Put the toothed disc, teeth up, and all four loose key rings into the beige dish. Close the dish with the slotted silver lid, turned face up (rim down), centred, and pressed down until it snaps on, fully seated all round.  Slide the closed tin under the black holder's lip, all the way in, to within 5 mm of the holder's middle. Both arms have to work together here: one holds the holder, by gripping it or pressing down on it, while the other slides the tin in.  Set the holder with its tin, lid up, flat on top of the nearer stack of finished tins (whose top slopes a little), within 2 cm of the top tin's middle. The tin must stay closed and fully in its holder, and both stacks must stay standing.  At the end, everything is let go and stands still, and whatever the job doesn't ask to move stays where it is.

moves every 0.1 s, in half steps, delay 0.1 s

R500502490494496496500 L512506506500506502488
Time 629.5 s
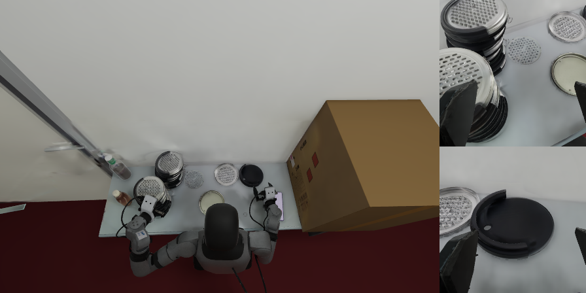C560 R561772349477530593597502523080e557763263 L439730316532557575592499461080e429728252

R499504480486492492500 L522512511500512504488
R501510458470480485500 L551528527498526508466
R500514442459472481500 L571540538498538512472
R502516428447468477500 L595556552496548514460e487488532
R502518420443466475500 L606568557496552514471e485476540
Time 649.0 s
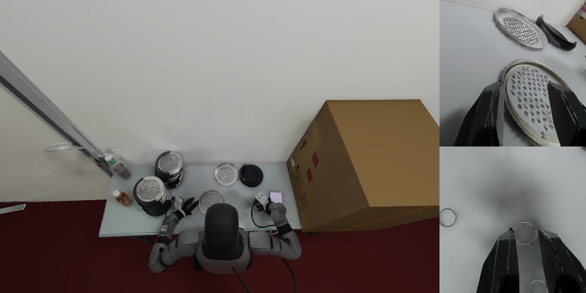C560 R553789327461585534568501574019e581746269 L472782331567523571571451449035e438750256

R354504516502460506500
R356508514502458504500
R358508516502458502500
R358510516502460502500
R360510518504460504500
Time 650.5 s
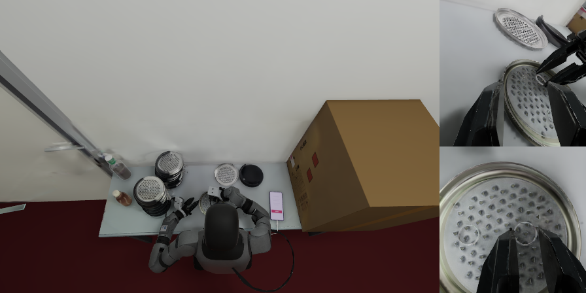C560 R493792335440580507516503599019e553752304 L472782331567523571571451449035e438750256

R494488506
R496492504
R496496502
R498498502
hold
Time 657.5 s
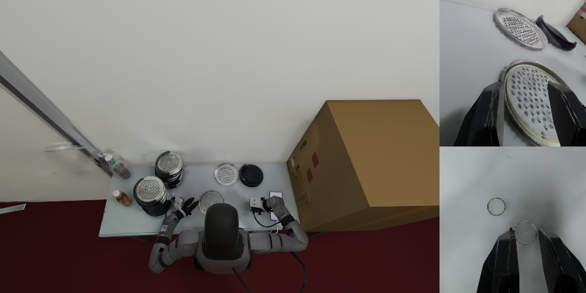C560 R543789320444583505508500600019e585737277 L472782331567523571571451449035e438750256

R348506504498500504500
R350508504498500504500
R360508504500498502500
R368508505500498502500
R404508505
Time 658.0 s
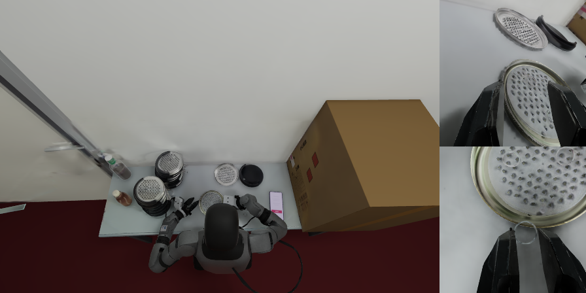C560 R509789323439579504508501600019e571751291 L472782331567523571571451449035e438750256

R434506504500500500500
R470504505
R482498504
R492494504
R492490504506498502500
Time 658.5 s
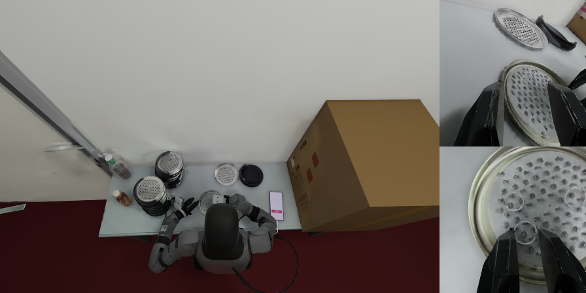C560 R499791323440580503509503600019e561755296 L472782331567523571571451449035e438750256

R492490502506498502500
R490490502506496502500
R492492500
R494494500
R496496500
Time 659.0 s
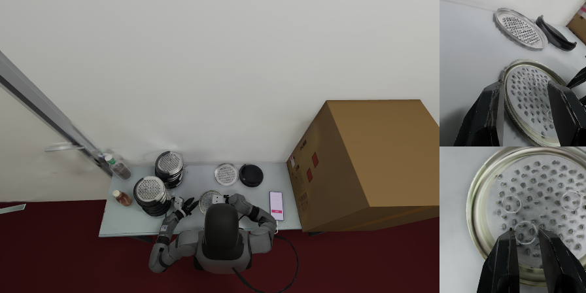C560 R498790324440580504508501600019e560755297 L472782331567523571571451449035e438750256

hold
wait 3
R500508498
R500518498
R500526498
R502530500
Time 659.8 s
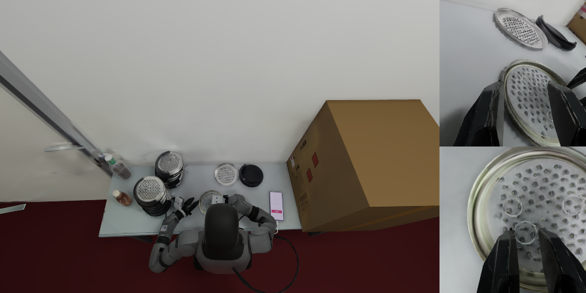C560 R497791324439579504507500600019e560755297 L472782331567523571571451449035e438750256

R502520500498502498514
R502512500498502498507
R502506498
R504504500
R504504500
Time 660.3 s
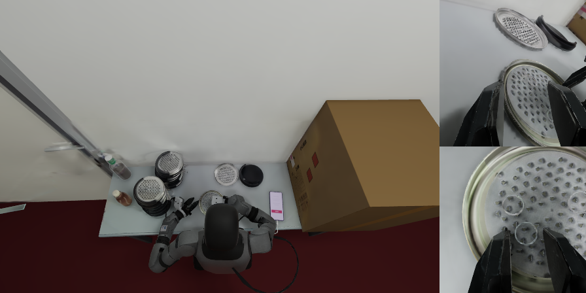C560 R497794324439579504507500600026e560755296 L472782331567523571571451449035e438750256

R504504500
R504504500
R502494500
R502482498
R520466495500500500505
R534456493500498500505
R574468486500496494500
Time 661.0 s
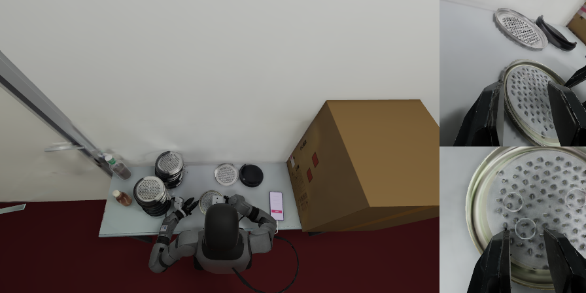C560 R500791323440580505508500600029e562754295 L472782331567523571571451449035e438750256

R599482475500494492500
R625496473500494490500
R625496471500490494500
R619498475502490494500
R614498481504490496500
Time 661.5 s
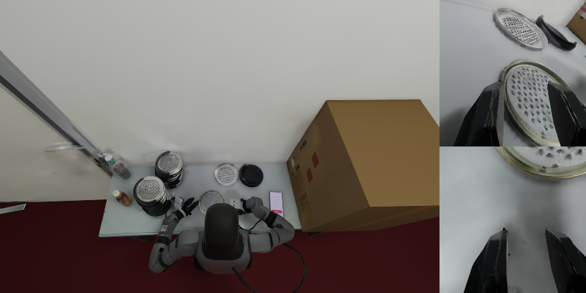C560 R526791317448586501506502600030e579745285 L472782331567523571571451449035e438750256

R584496490504492498500
R562494496504494498500
R528494503
R516496504
R506496502
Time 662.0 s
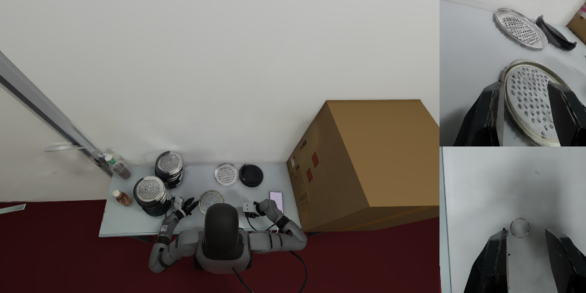C560 R540791314451587500501500600030e586737276 L472782331567523571571451449035e438750256

R504496502
R506498502
R506498500
R504498500
hold
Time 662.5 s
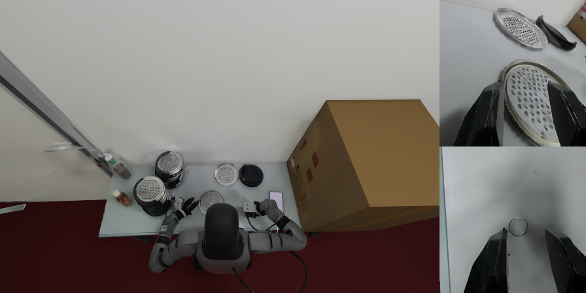C560 R541791315450587500501500600030e586737276 L472782331567523571571451449035e438750256

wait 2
R498510496
R494518492
R492528490
R492534490
R494530494
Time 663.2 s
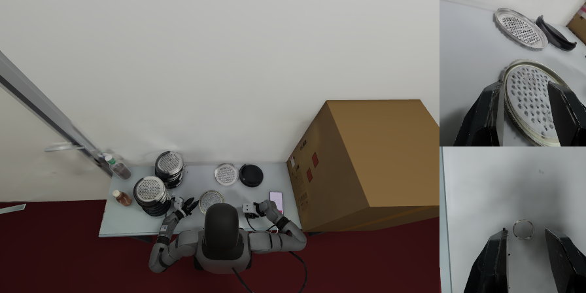C560 R540793313450587500501501600030e586738276 L472782331567523571571451449035e438750256

R498522496
R498512498
R498506500
R498506498500500500484
R498506498500500500484
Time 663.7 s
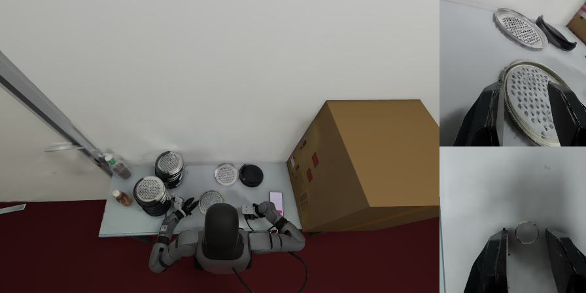C560 R540796313450587500501500600027e585739276 L472782331567523571571451449035e438750256

R498506496498500500490
R500506494
R500504494
R500504496
R500496494498500500506
R500486494
R488470500
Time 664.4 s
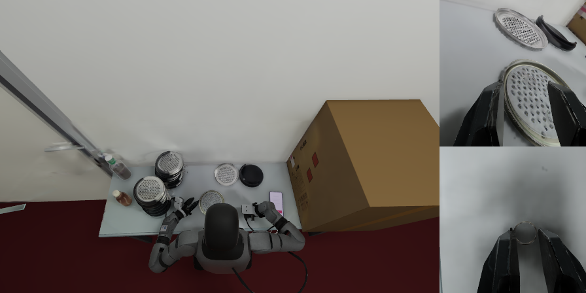C560 R539796313450587500501500600018e585740276 L472782331567523571571451449035e438750256

R476454513
R439458530502500508500
R411472538502500510500
R379490547498500514500
R373504549496500510500
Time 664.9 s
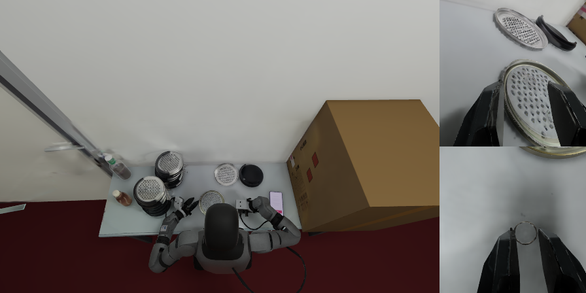C560 R527788319445584501501499600018e580743284 L472782331567523571571451449035e438750256

R377512551496502508500
R385516551498504506500
R415512540
R443510534502502502500
R475504521
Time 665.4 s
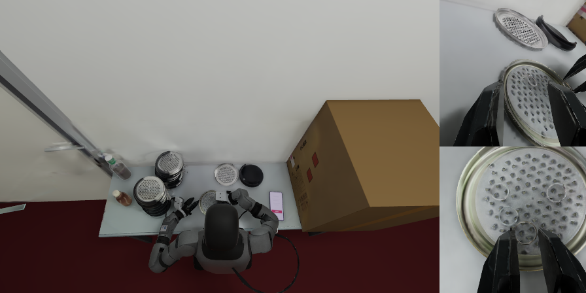C560 R501790328439579499501502600018e563752299 L472782331567523571571451449035e438750256

R486498512
R492492508
R492492506
R492492506
R492490506
R494492506
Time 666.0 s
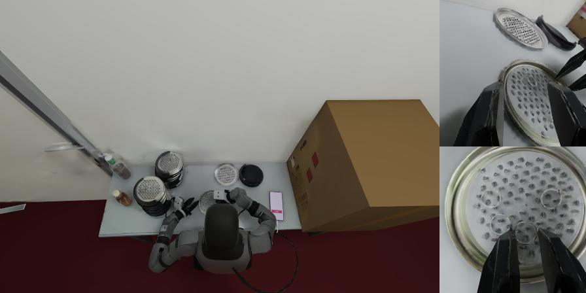C560 R500791330439579499502502600018e560752300 L472782331567523571571451449035e438750256

R496494504
R496496502
hold
hold
hold
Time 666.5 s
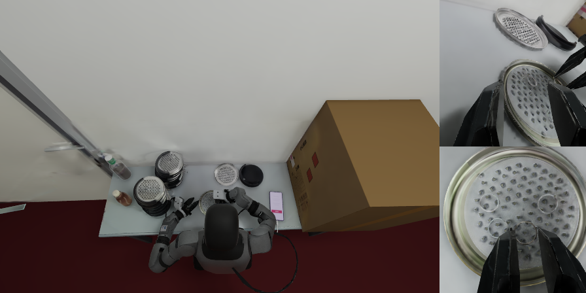C560 R499790330439579500501501600018e560752301 L472782331567523571571451449035e438750256

hold
R502508504
R502518510
R504526510
R504528504
R504520500498500500514
R502512496498500500508
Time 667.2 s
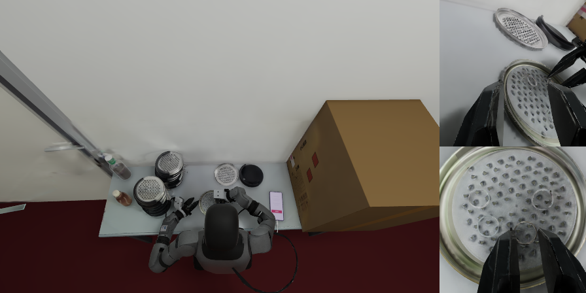C560 R499793332439579501501500600020e560752301 L472782331567523571571451449035e438750256

R502506496
R502506496
R502504496
R502504496
R502504496
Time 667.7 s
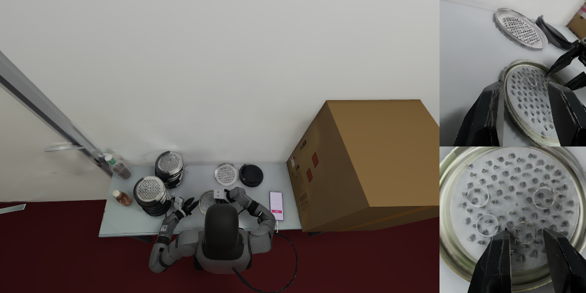C560 R499794332438579500501500600027e559753300 L472782331567523571571451449035e438750256

R502494498
R502482500
R508468516502498492500
R515456534504496488500
R534466561505490474500
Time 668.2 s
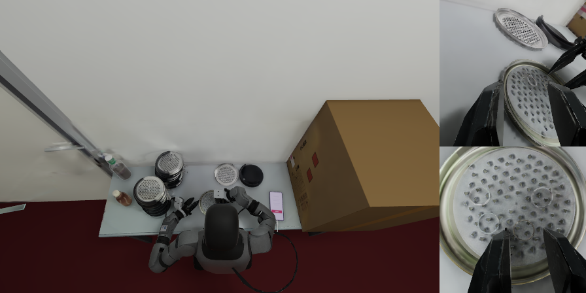C560 R500791333441580500500499600027e559750302 L472782331567523571571451449035e438750256

R548482575505484464500
R562500580505476452500
R570510576507470448500
R570514564505468448500
R565512554503466452500
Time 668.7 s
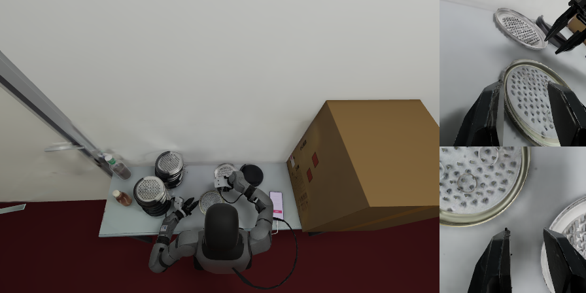C560 R510787349466594497482496598027e554738314 L472782331567523571571451449035e438750256

R551508539503474464500
R541504531501482472500
R524500517502492484500
R512496512502496492500
R510494508
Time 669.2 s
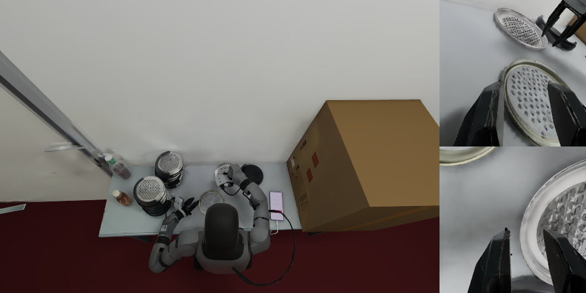C560 R517790355488599494465501594027e547733318 L472782331567523571571451449035e438750256

R508494508
R506494508
R506494508
R504494506
R502494504
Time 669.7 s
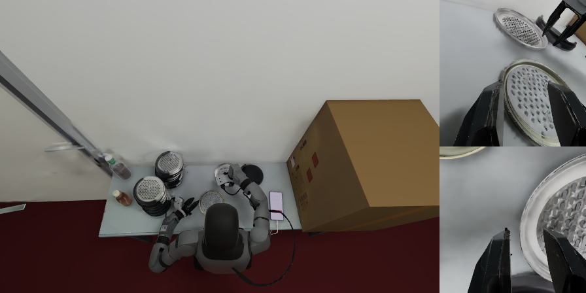C560 R518789355489599494465501594027e547733318 L472782331567523571571451449035e438750256

R502496502
hold
hold
hold
R504508500
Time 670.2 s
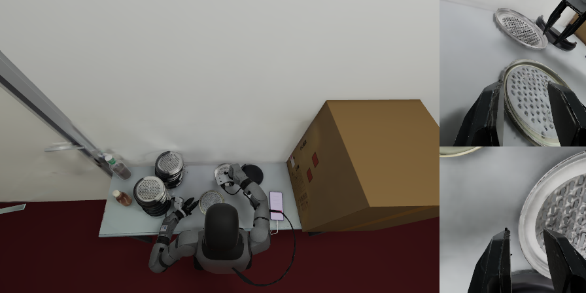C560 R518789355489599495465501594027e547733318 L472782331567523571571451449035e438750256

R508516500
R512530500
R512542498
R506538496
R502530496
R502518496
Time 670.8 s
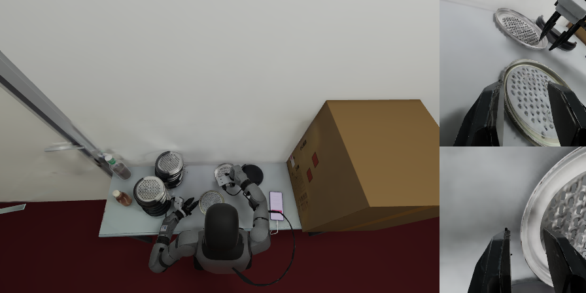C560 R520794356489599495465500594027e546734318 L472782331567523571571451449035e438750256

R500512496
R500508496498500500474
R500508496498500500474
R500506496498500500487
R498506496498500500494
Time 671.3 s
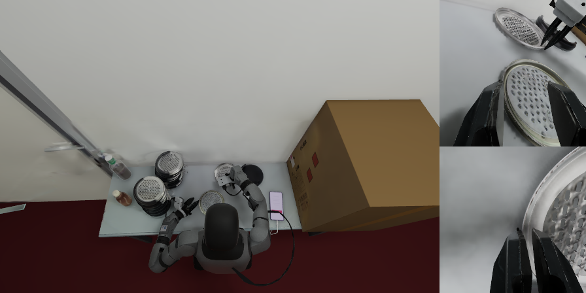C560 R520795356489599495465501594007e545735318 L472782331567523571571451449035e438750256

R498506496498500500494
R500506494498500500494
R500498494
R500490496
R500474496504498504494 L512490502508504500500
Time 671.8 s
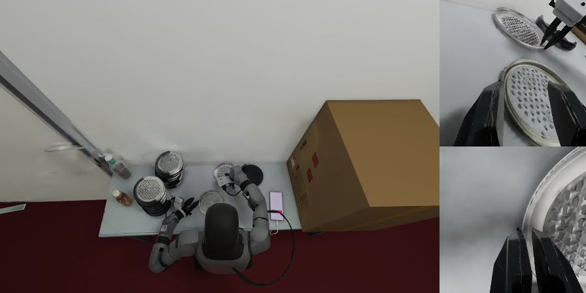C560 R520795356489599495465501594007e546735317 L472782331567523571571451449035e438750256

R500460500508496508494 L522480501516506500500
R488454500523488521494 L548454505534514499500
R474458501533482533494 L570434506548522499500
R468462501547474547494 L582422508558526498505
R458462503555470553494 L584422504558526498505
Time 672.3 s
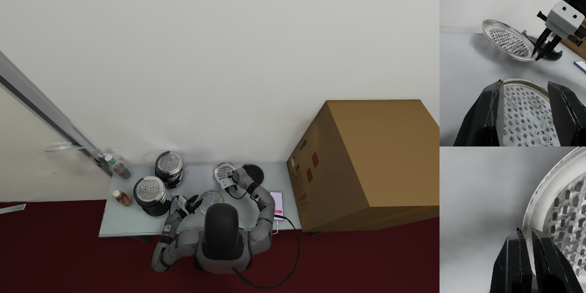C560 R521791354478597505460486591007e558736314 L480774333572508569566462435036e440753257

R456458505560466556494 L568440500546520499500
R454454505562464558494e553510457 L552456497534516499500
R458454505562464558494 L530478495518510500500
R462456501560466558494 L516488498508506500500
R464464495558466557494 L508496498
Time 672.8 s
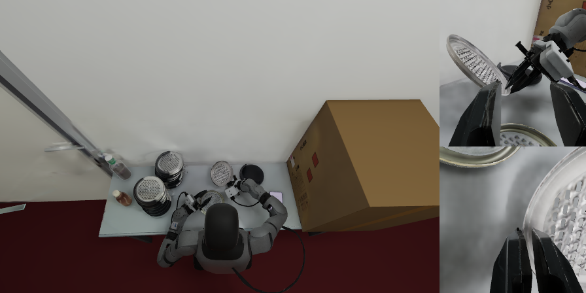C560 R514786353439573531457437565007e570740305 L491764334579491560558482421039e444758260

R472464497557468555494 L506496498
R476466497555470551494 L506496498
R478470493551470549494 L506496498
R490480494537478537494 L506498498
R496486494525484525494 L504498500
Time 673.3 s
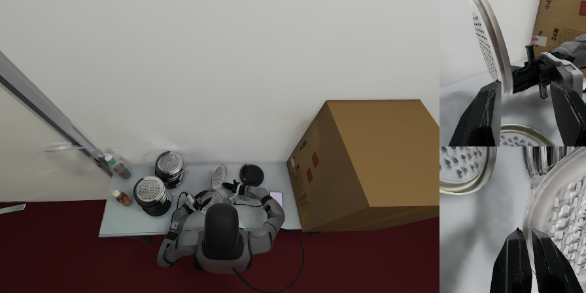C560 R507781351411530534477406524007e568744303 L491763333580491559557482420039e444758261

R502488500512492514494
R500490502506498506494
R500490504
R500488506
R504490508
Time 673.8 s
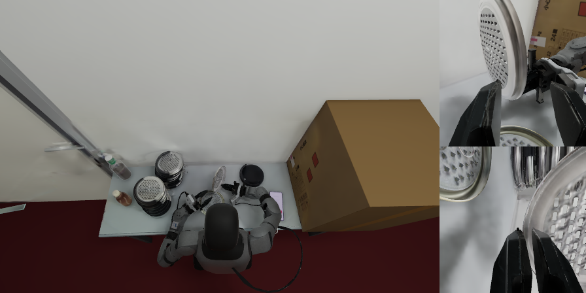C560 R506781350407521531483403515007e565745305 L492763333580490559557482420039e444758261

R504490508
R502490508
R500492506
R500496502
hold
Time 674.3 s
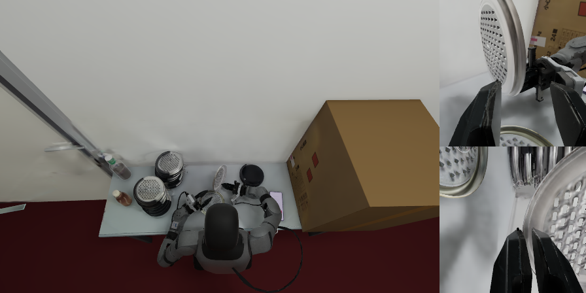C560 R507780351407520532484402515007e565745305 L492763333580490559557482420039e444758261

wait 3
L506498508498486502493
L514496516496472502493
L527492527492456502488
L533492537488448502491
L531496531490458504494
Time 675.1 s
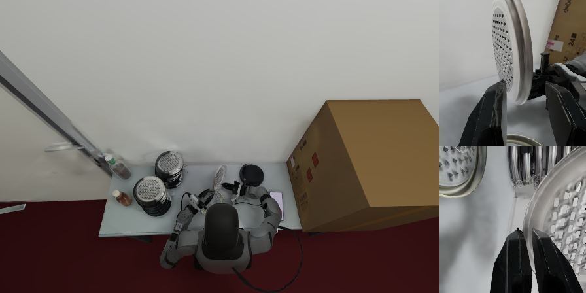C560 R507780351407520532484402515007e565745305 L494762337568492573571480432029e447760259

L525500523492474504500
L514504512496488504500
L508502504
L504502500500498500475
L504500498500500500475
